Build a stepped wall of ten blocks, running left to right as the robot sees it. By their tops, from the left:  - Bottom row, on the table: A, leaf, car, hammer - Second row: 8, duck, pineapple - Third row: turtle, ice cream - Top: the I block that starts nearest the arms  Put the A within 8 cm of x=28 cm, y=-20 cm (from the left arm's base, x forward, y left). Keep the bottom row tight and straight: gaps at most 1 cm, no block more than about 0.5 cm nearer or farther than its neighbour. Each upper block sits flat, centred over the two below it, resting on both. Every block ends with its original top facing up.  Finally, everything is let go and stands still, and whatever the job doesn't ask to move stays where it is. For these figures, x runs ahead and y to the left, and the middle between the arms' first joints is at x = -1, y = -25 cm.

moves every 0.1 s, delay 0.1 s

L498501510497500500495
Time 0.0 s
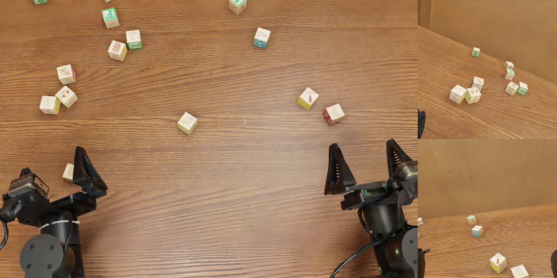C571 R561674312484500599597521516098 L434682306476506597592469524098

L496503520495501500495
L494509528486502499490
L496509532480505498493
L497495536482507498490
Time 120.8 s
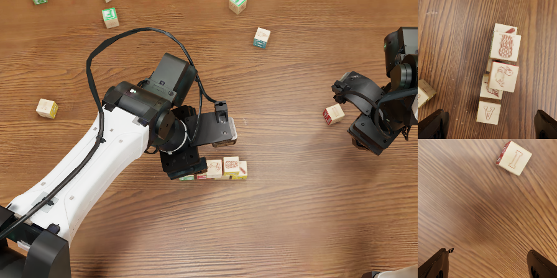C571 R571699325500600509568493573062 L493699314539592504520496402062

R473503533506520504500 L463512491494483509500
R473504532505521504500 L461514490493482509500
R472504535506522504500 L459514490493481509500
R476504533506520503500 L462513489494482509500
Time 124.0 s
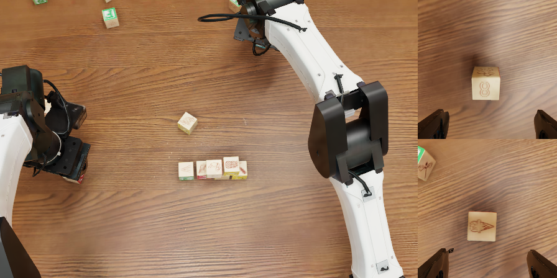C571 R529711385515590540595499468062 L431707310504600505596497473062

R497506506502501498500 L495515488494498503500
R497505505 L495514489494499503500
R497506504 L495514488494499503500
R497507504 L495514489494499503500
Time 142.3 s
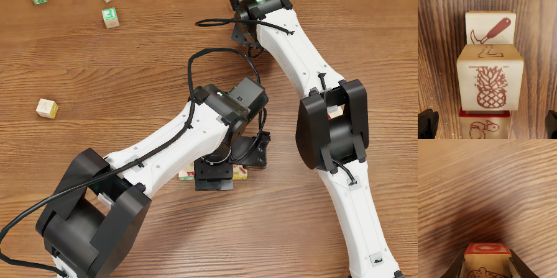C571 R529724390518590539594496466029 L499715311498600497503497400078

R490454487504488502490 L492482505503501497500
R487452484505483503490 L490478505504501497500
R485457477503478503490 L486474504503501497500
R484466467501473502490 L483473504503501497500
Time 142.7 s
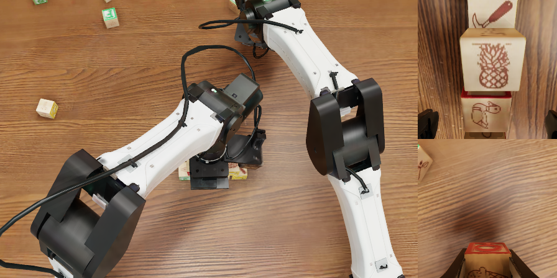C571 R529716387514590542597496475029 L496713311498600496504496400078

R481469464501471503490 L482473505503502497500
R479472461501469503490 L481475503503501497500
R477475459501469503490 L479477502503501497500
R476477458501468503490 L477479502503500497500
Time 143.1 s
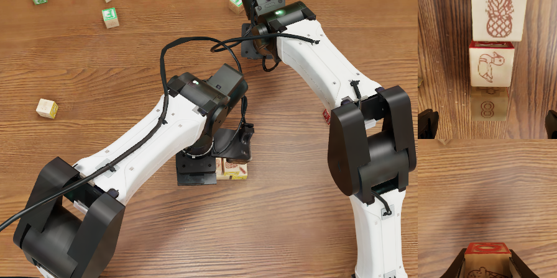C571 R528711377503590543600497499029 L490707312498600496505497400078

R475478457501467503490 L474482499
R476478457502467503490 L472486496501500499500
R476478457502467503490 L471488493
R476479457502467503490 L470491492500499500500
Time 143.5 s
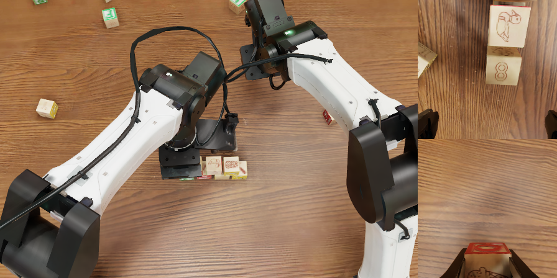C571 R524708365492591541596497526029 L484702314500600499508499400078

R476480457502468504490 L470492492
R476480456502468504490 L470493491500499500500
R476480455502467505490 L470493491499499500500
R477481455502467505490 L470494491499499500500
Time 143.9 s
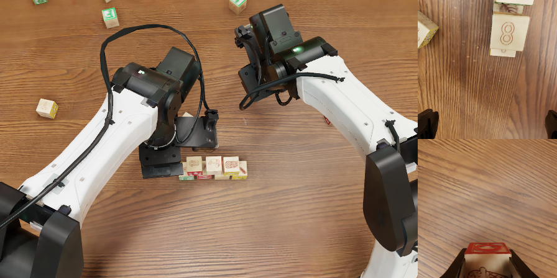C571 R521705354481591536586498552029 L476700314500600499511499401078

R478482453502467504490 L471495491500499499500
R479484451501467504490 L472495490500499499500
R479484450501467504490 L472494490500499499500
R479484451501467505490 L473495490499499499500
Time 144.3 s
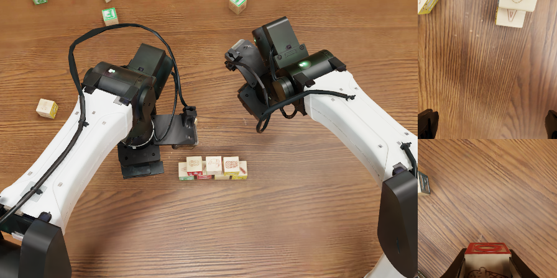C571 R517701343471591529568498573029 L467698314500600500516500401078

R479484450501467505490 L474496490499499499500
R480485450501468505490 L478497490
R481485450501468505490 L481497489499501499500
R481487450500468505490 L482497489499501499500
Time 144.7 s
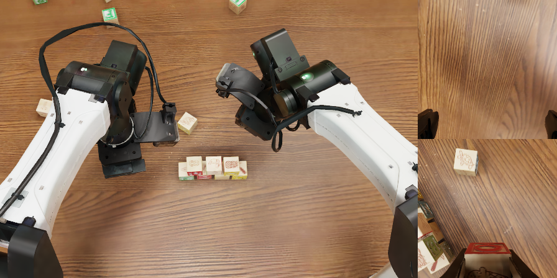C571 R513699331464591519545499589029 L460697314500600500519500402078

R481488450500468505490 L482497489
R480495450500468506490 L483497489500501499500
R480500452501469506490 L486497489
R484500462500476506490 L490498489
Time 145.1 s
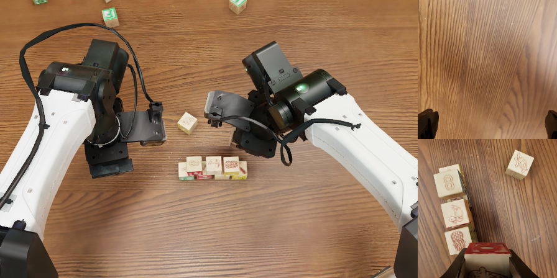C571 R509698320460591507518500598029 L455696313501600500521500402078

R487506473500483505490 L493499490
R489509482499489505490 L494500490
R489513485499492505490 L494500489
R489515486498493504490 L494500489
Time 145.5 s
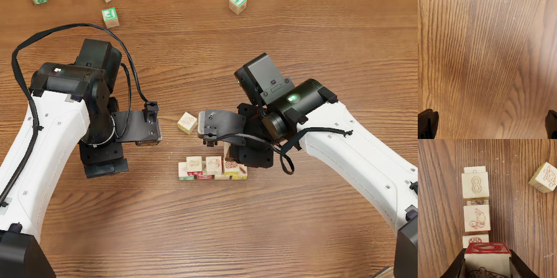C571 R507700316458591503504498600029 L453696313501600500520500402078

R490517484496494503490 L494500489499500499500
R492513483496494503490 L495500490
R493511485496495503490 L495499490
R492510486496495503490 L495499489
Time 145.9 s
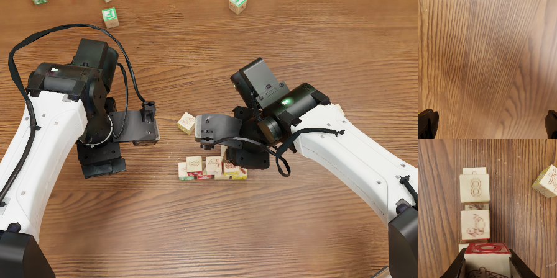C571 R506703316458591502502498600029 L452696313501600500521500402078

R492512486496496503490 L494499490
R492513486496496504490 L494499490
R492511486497496504490 L495499490
R493509484496496503490 L496499490
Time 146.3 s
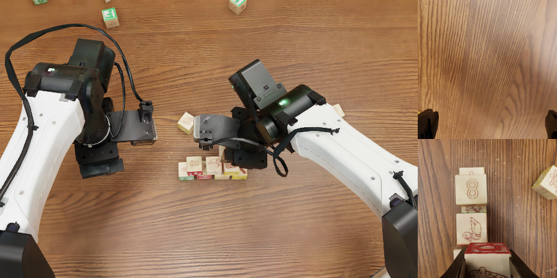C571 R505706316457590503501498600029 L451696313501600500521500402078

R494506484496496503490 L497499490
R494505484496496503490 L497499490
R494504484496496503490 L497499490
R494504485496496503490 L497499490
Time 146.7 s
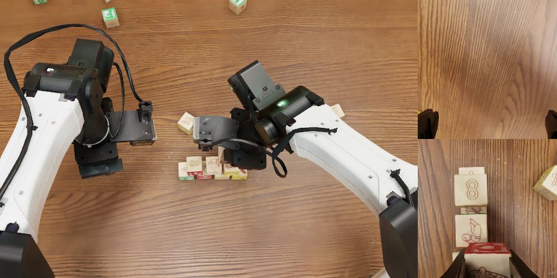C571 R505707316457590502501498600029 L451696313500600500521500402078

R494504485496496503490 L498499492
R494504485496496503490 L500501495
R494503485496496503490 L501501497
R494503485497496503490 L501501498
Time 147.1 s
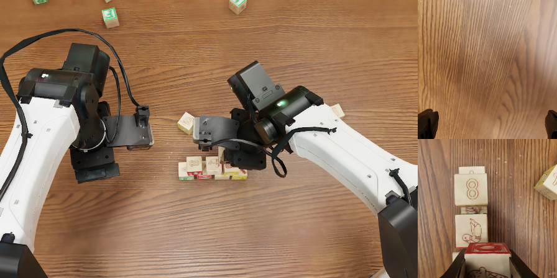C571 R504707316457590502501498600029 L450695311501600500520500402078

R496503487497497503490 L501501498
R497503488497498503490 L501501499
R496501490498498503490 L501501498
R496500491498498503490 L501501498
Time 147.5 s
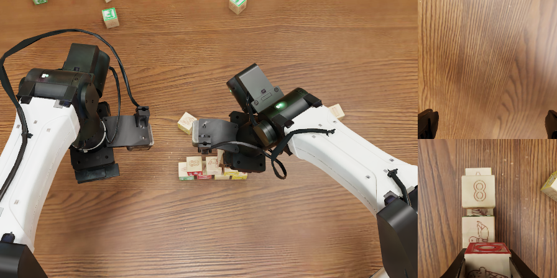C571 R504708315457590500500500600029 L450695311501600500520500402078

R496500491498498502490 L501501498
R496500491498498502490 L501501498
R496500491498498502490 L501501498
R496500491498498503490
R496500491498498503490
R497500492499498502490
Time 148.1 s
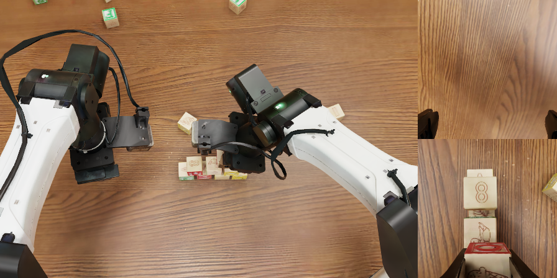C571 R504708314456590499499500600029 L450695311501600500520499402078

R498500494
R498500494
R498500494
R498500494
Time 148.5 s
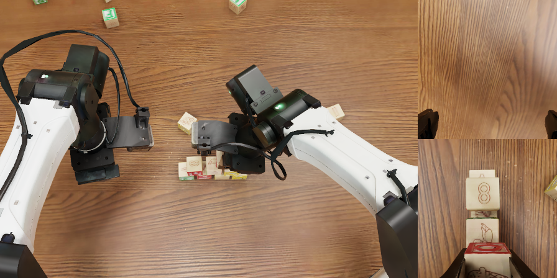C571 R504708314456590499499501600029 L450695311501600499520499402078

R498500494
R498499495
R497497493
R497495492
R497495493
R498496494
R498496493
R497497492
R497497492
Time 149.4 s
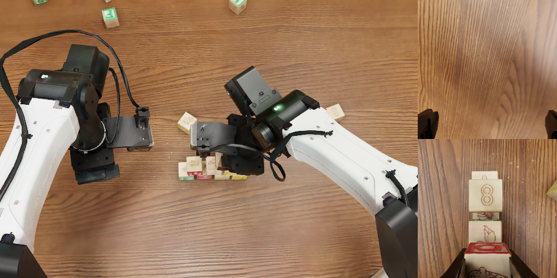C571 R503708313456590499498501600029 L450695311501600499520499402078

R498498493
R499497497
R500496500
R499495500
R499495500
R499496499
R499495500
R499495500
R499495500
R499495500
R499495500
R499496499
R499496499
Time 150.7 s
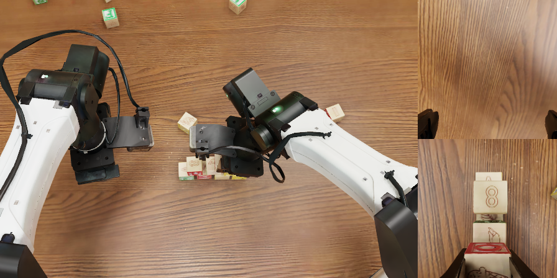C571 R503708312456590498497501600029 L450695311501600499520499402078

R499496499
R499496499
R499496500
R500496500
R500496500
R500496500
R499496500
R499496500
R499497500
R500496500
R500497500
R500497500
R500497500
R500497500
R500497500
R499497500500500501540
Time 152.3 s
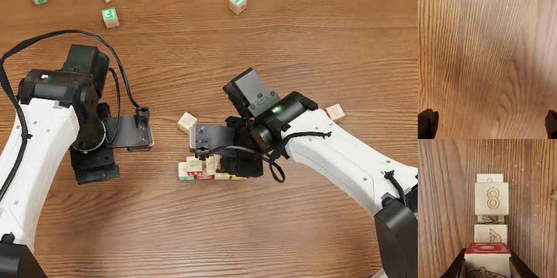C571 R502708312456590497497502600029 L450695311501600499520499402078

R500497500501500501540
R500497500501500501532
R500498500501500500510
R500499500500500500505
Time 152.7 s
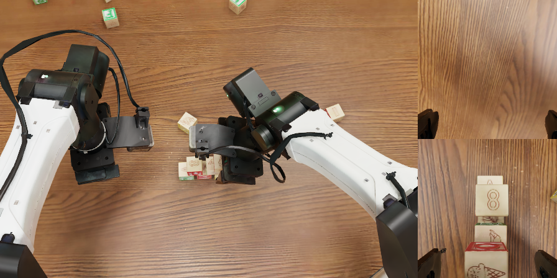C571 R502707312455589497497501600075 L450695311501600499520499402078

hold
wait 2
R500489501
R499479503
R506467511500505499500
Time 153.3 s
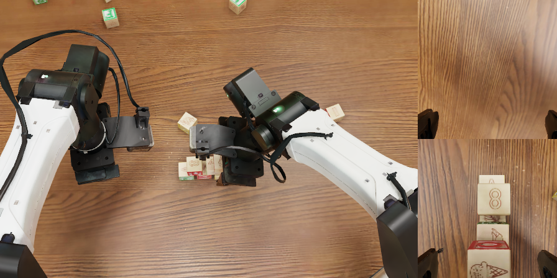C571 R503707311456590496497503600078 L450695311501600499520499402078

R512460520502509499500
R514466520502510499500
R523480522501515496492 L507502505500502500500
R532493522498520493492 L513504510500504500500
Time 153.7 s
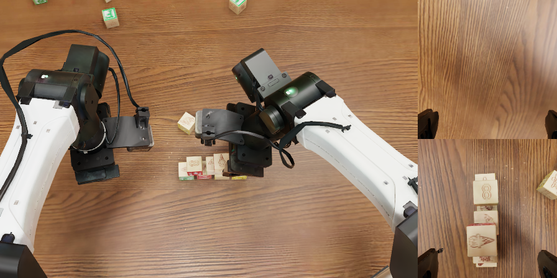C571 R506697314457590497503505600076 L450695311501600499520499402078

R528498519499518493500 L512504510500504500500
R531500521499519492494 L519506515499509500495
R535501520498521491494 L524506521500513500495
R530500518499518492500 L522504521501512500500
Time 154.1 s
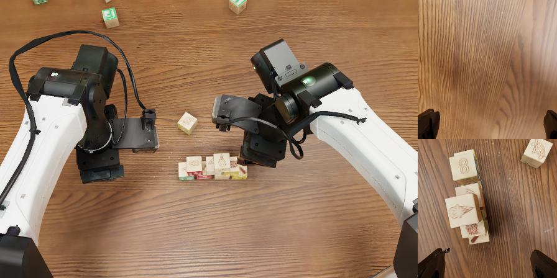C571 R515698318462593500520508598066 L453697311501600497515497401075

R532501520499519492500 L523503523502514500500
R536503520498521491500 L526503527503517499500
R531502518498518492500 L522503525503515499500
R533505519498519491500 L523505525503516499495
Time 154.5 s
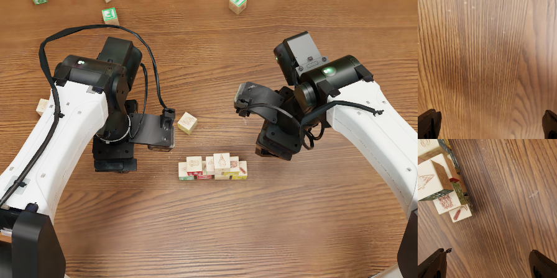C571 R525699322469595503537509592065 L459699315501600495501495400073

R536507520497521490500 L526505527503518499495
R532508517496518491500 L524504524503516499500
R535510518495519490500 L525505524503517499500
R538512519494521489500 L528505526503519499500
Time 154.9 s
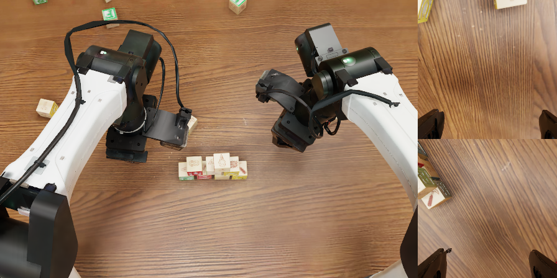C571 R534699326475597505553509584065 L465701320500600495485495401069

R532511517496518490500 L525504524503515499500
R535512517496519490500 L525507523502517499494
R539511518495521489500 L527508525502518499494
R534510516495518490500 L524507522502516499500
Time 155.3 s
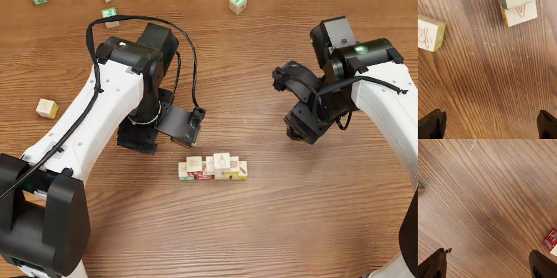C571 R543701330483598505567508574065 L471702325500600496470496405065

R536512517495519489500 L525510521502517500500
R536513516495520490500 L525510522502517499500
R534513515496518490500 L523509521502515499500
R530515513496516491500 L521511519502513500500
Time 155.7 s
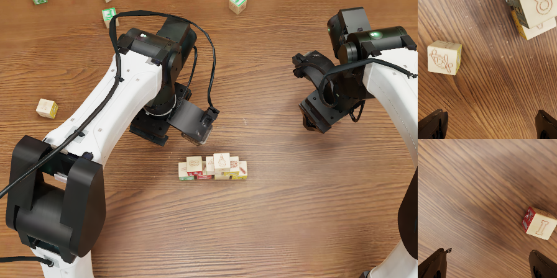C571 R553703335490600503580506560065 L477705329500600495455496411063

R525515512496514492500 L519511518502511499500
R524515512496513492500 L518511517503510499500
R523514510496511493500 L516511515502508499500
R520513509497510493500 L515509514502507500500
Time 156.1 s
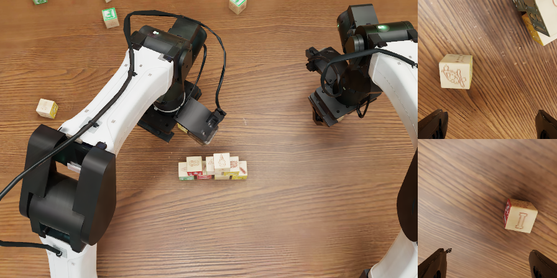C571 R558707338495600501586504550065 L480708332500600495447496415063

R516512507497507494500 L514509514502505500500
R513513507498506495500 L513509513502504499500
R512514507498505495500 L512509512502503499500
R512515506498504496500 L511510512502503499500
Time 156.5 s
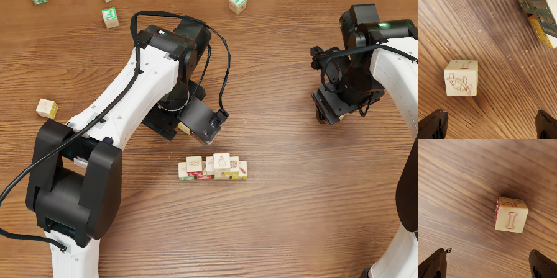C571 R561709338497600499589503546065 L481709333500600495444496417063

R511515507499504496500 L511510512502503500500
R510512507499503496500 L511508511502502500500
R509511504498503496500 L510506510
R509510503498503496500 L510504510503502499500
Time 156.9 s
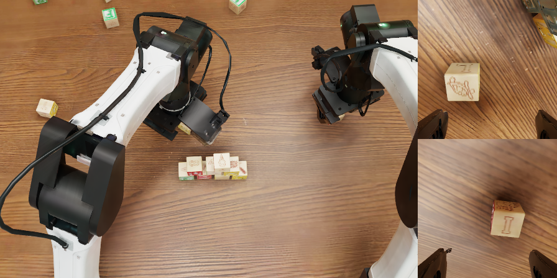C571 R561710339497600499589503545065 L482711334499600495443495418063

R509509504499503496500 L510504510503502499500
R509508503499503496500 L509504509
R509508503499503496500 L509504508
R509509503499503496500 L509504508
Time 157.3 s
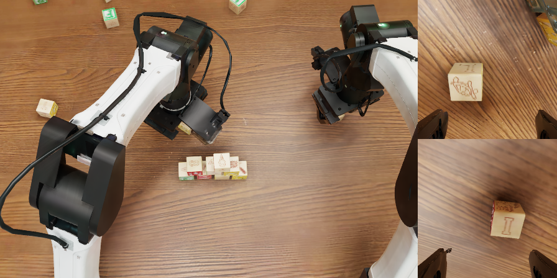C571 R561711339497600499589503545065 L482711334500600496443496418063

R509509503498503496500 L509504508
R509509502498503496500 L509504508
R509508502498503496500 L507503507
R509509502498503496500 L504502504
R509509502498503496500 L502501503
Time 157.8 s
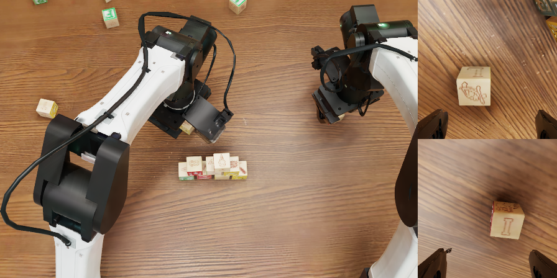C571 R561711340497600499589503545065 L484712336500600497442497419063

R509509502498503496500 L501500503
R509508502498503496500 L501500503
R509509502498503496500 L501500503
R508507503499502497500 L501500503
R506505503499502497500 L501500503
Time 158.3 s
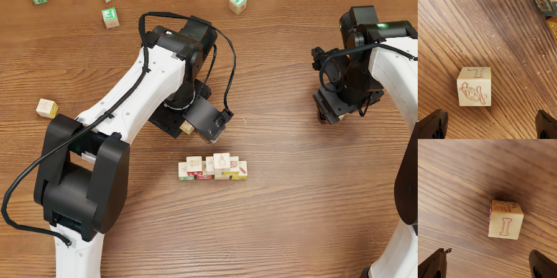C571 R562712339498600498589502545065 L484712336500600497442498419063

R506505503499502497500 L501501502
R506504503500502497500
R505504503500502498500
R505504503
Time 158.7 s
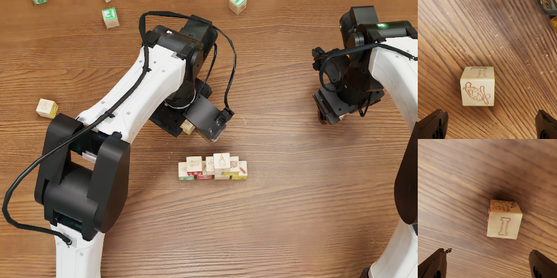C571 R562712339499600498590502544065 L484712336501600497442498419063

R505504503
R505504503
R505504503
R504504502
R503503502
R502501502
R501500502
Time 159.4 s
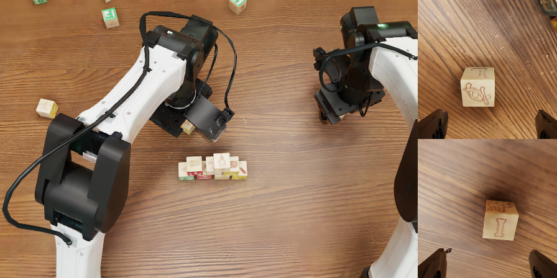C571 R563713340500600498590501543065 L484712336501600497442498419063

hold
R502508504500504499500 L503507501
R504515506500507499500 L505514502
R504515504499507499500 L504514500
R503515501498506499500 L502515498498499501500
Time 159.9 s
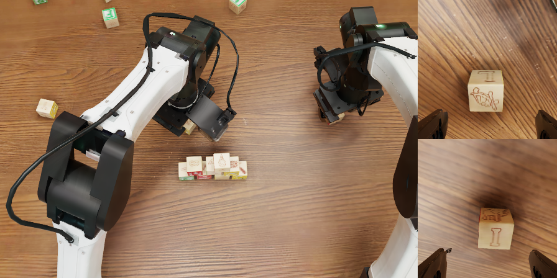C571 R564715342500600499592500540065 L486714338501600499441500419063

R502514500499505499500 L500514498
R501515500499504500500 L499515498
R501515497498503500500 L498514497498498501500
R501515494497503500500 L498512496498498501500
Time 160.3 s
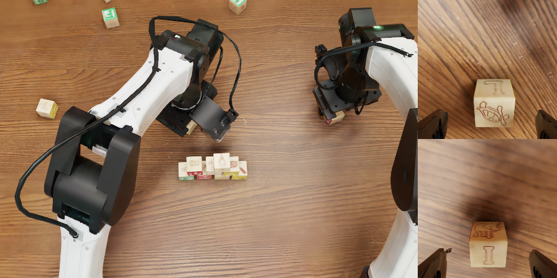C571 R564718344500600500593499536065 L487718339501600499441500420063

R501515493496502500500 L498512495498498501500
R501515493496501500500 L497513494497498501500
R501516493497501500500 L497515493497498502500
R500513494 L496514492496498502500
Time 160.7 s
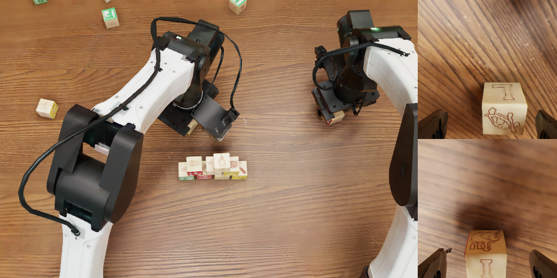C571 R564721345500600500594500534065 L487720341501600500441501420063

R500510491497500499500 L496511491496498502500
R500509491496500499500 L495508491497498501500
R500508491496500500500 L496506491497498501500
R500508492497500500500 L496506491497498501500
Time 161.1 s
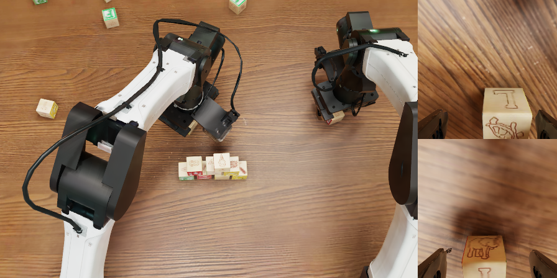C571 R565722345500600500594499534065 L488722341501600500441501419063

R500507492497500500500 L495506490497498501500
R500506492 L495506490497498501500
R500506492497500500500 L495506490496498502500
R500506492 L495506489496498502500
R500506492 L495506490496498501500
R500506492 L495506490497498501500
R500506492 L495506490496498502500
R500506492 L495506489496498502500
R500506493 L495506490496498501500
R500504495 L495506490497498501500
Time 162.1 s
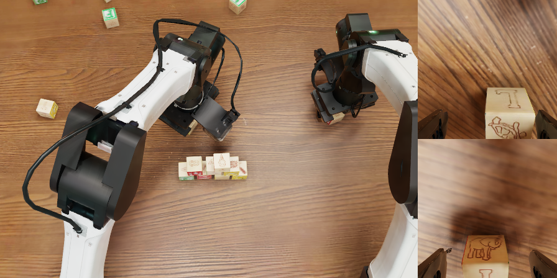C571 R565723344501600499594500533065 L488722341501600500441501419063

R500502497 L495506490496498501500
R500501497 L495506489496498502500
R500501497 L495506489496498502500
R500501498 L495506490496498501500
L495506490496498501500
L495506490496498501500
L495506489496498501500
L495506490496498501500
L495505490496498501500
L495505490497498501500
L496505491497498501500
L495505491497498501500
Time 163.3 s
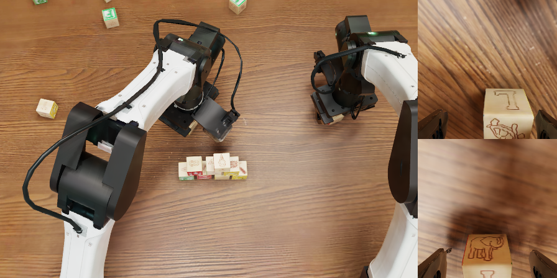C571 R565724343501600498594500533065 L487722341501600500441500419063

L496504492497499501500
L496504492497499501500
L498502496498499501500
L500500500499500500500
L500500501500500500460
L500499501500500500460
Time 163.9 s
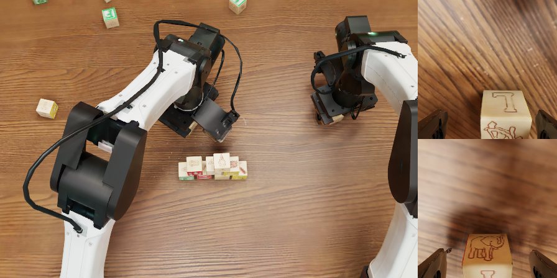C571 R565724343501600498594500533065 L487722340501600499441500419053

L500498501500500500476
L500498501500500500488
L500498501500500500489
L500498501500500500489
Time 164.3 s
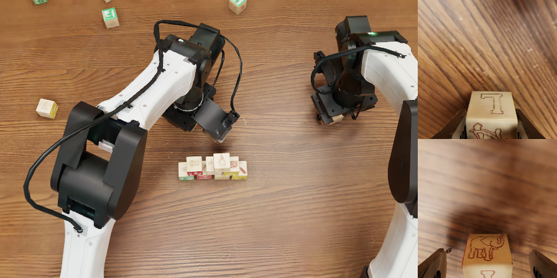C571 R565724343501600498594500533065 L487723340501600499441500419030

L500488500
L499479499
L500463494501495500490
L501451490502489499490
L504444484504482498490
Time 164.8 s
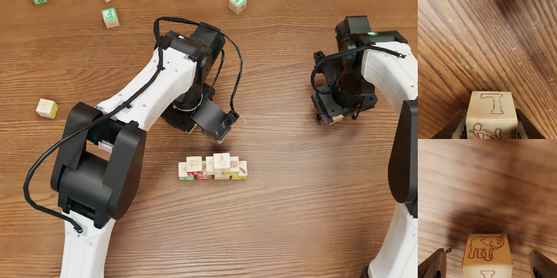C571 R565724343501600498594500533065 L486720337498600494443494418030

L507441482507477497490
L508447475507473497490
L507457467504471498490
L503467458501470500490
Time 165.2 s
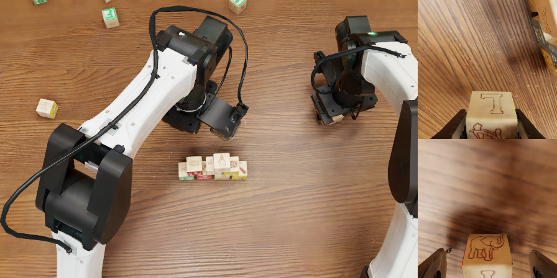C571 R565724343501600498594500533065 L489705331500600499459499409030

L502473455499470500490
L499480468500477500490
L501485469500477500490
L502491466500477500490
